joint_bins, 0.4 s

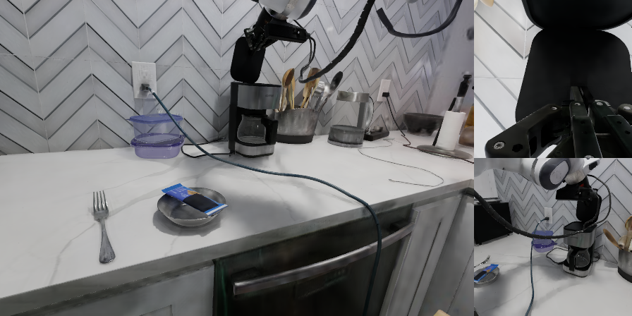R joints -8 26 -12 -71 24 145 -25, 836 -238 360, 76 -8 -65, 10 99 1, 0. Camera 52 327 269, 79 -53 -31, -54 -84 5

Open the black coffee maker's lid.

128 132 128 133 128 129 129 1
